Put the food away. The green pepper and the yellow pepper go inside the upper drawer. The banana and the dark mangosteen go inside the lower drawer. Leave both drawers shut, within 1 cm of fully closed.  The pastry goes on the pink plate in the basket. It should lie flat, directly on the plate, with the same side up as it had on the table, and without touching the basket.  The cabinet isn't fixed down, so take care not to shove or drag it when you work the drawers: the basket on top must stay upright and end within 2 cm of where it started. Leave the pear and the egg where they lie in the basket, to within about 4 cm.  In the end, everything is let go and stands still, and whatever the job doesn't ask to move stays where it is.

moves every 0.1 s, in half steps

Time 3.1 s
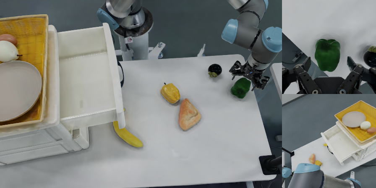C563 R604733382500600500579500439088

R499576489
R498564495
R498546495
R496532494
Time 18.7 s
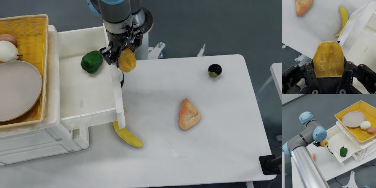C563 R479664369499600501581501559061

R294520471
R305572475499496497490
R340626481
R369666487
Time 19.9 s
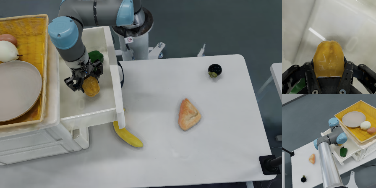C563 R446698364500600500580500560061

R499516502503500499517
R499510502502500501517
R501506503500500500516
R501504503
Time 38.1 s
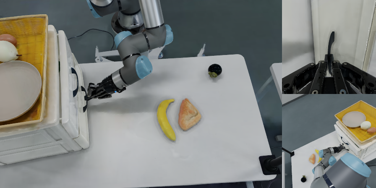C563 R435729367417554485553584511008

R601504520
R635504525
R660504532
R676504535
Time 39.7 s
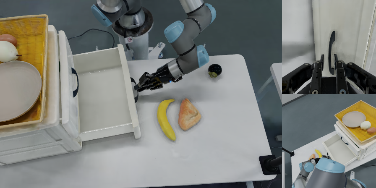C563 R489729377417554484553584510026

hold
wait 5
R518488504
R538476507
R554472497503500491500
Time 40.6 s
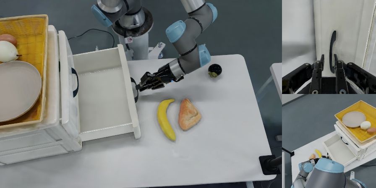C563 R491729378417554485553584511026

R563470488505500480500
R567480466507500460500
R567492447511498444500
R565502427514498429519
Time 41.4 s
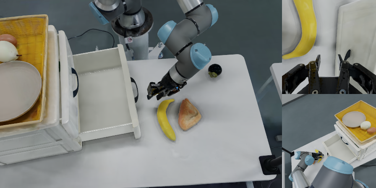C563 R507729364453588493586548518050

R560526398516496410519
R553528406513496418509
R548532417513496426506
R535538436509498444500
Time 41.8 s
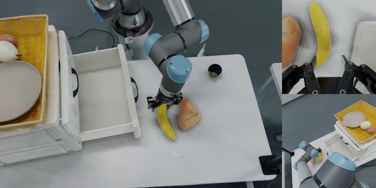C563 R514732353486599499597514521064

R525546452505498460500
R515536469502498475500
R508526482501500485500
R503514491501500492500
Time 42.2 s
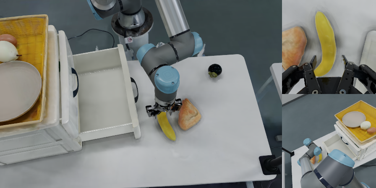C563 R516737349499600501598501522064

R501508496
hold
hold
hold
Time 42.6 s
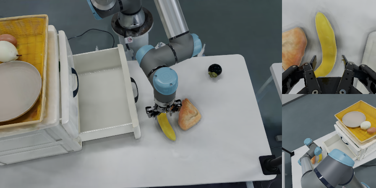C563 R516738348501600501598499521064

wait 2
R500522500
R500544500
R500554500
R500556500
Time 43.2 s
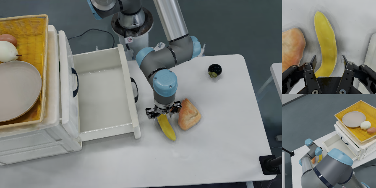C563 R517741348501600501598499521064

R501546498
R501536496
R501522498499502502460
R500514500499502502460
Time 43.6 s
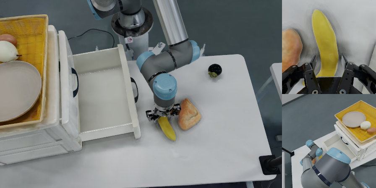C563 R517746348501600501598499521064

R499508502499502502460
R499504502
R499502502500500500460
R499502502500500500460
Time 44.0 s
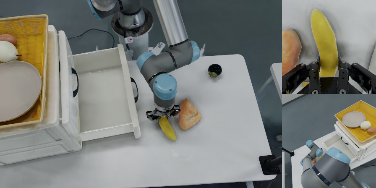C563 R516747348500600500598500521041

R499490502500500500460
R499478504500500500460
R499454504
R501432503
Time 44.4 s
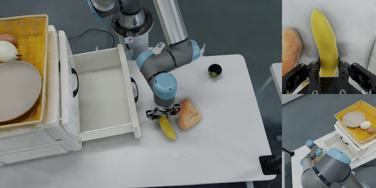C563 R516745348500600501598500521040

R502426501
R503428499
R503446499
R503464499
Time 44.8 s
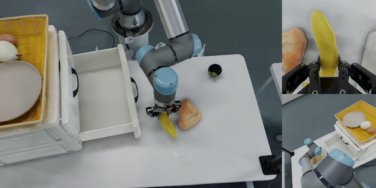C563 R516737348500600501598500521040

R503478499
R502486501
R502492501
hold
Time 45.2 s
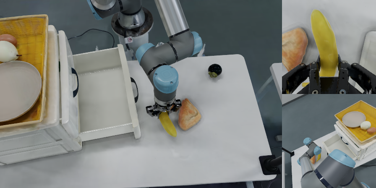C563 R516735348500600501598500521040

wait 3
R498504499
R498504499
R498504499
R498504499
R497504501
hold
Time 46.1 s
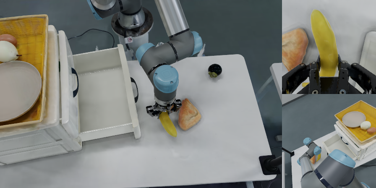C563 R517735348500600500598500521040

hold
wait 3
R496476501
R493452502
R473406505500496500490
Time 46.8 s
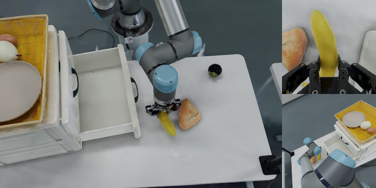C563 R516734349500600501598500521040

R458366507
R428340511501492498490
R406324516501490498490
R375334520501488496490
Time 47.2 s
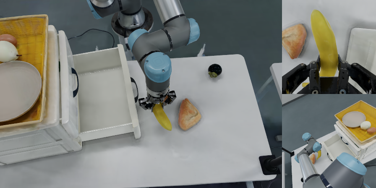C563 R508717350500600501597500524040

R348350524501486496490
R323386528501484496490
R306418530503484497490
R298464534503482497490
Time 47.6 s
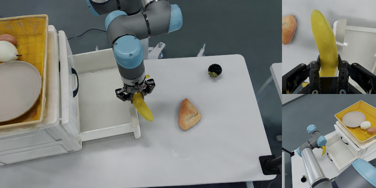C563 R488702353501600502595498530040

R297502538503480499490
R324556539500478500490
R351602540500478500490
R395644540497478501490
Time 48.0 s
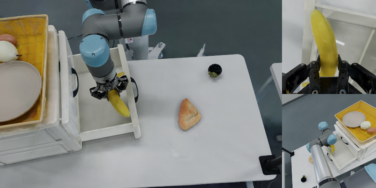C563 R468705356502600503593497537040

R428674539495480502490
R456678536495484502490
R475670529495488502490
R486640523497494501490
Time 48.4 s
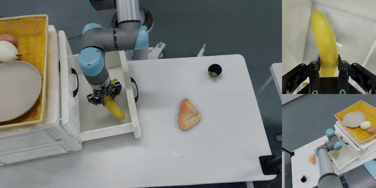C563 R459728361500600501590499545040

R493614514
R497580509
R499556504
R499534502500500500516
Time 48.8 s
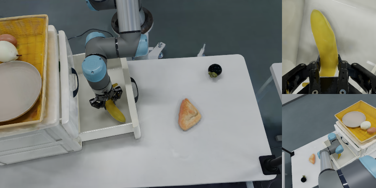C563 R459739362500600501589499545040

R500520500500500500516
R500512500500500500516
R500506500500500500516
R500502500500500500515
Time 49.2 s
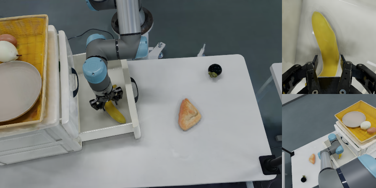C563 R459741362500600501589499545056

hold
hold
hold
R500470500
R500442500
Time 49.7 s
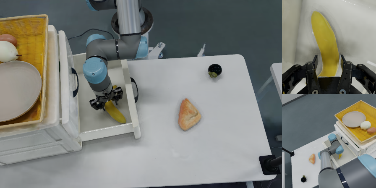C563 R459741363500600502589499545056

R505388491501496496500
R510344484504494493500
R532316488506494489500
R555300494508496488500
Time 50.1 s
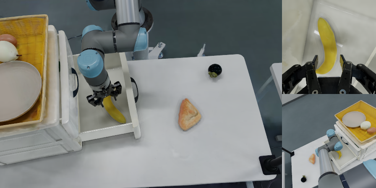C563 R460725361502600503588496547056

R599320515508502490506
R636346534507506492506
R671392555504512495513
R694432569503516499513
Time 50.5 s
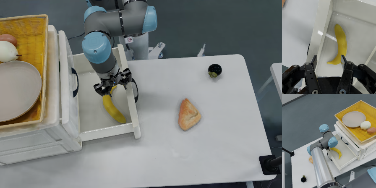C563 R474706364506600506589492545061

R708468578500520500514
R716498585499520502513
R717518588499522504513
R717532588497522503511
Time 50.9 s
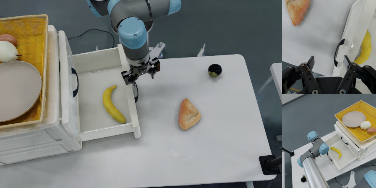C563 R497704372506600506592492538073

R717542589497522503512
R715548589496522505511
R715554589496522505509
R715558589496522505508
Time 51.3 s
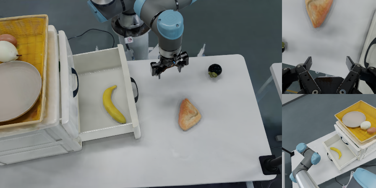C563 R523710383504600504595495530084

R713562588496522505500
R713566588496522505500
R710570589496522505500
R710572589496522505500
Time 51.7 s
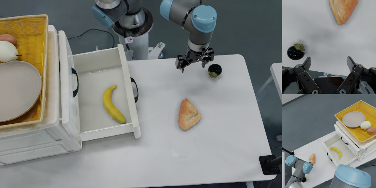C563 R552718394502600502598498520088

R694574582497520503500
R680572574497518503500
R641568557497514503500
R606564543499510502500
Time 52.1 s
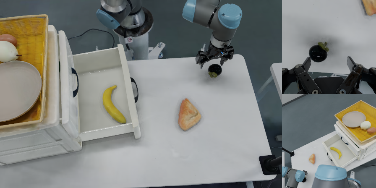C563 R573727403501600501599499513088

R567546527499508502500
R539530516
R522516510
R511508504
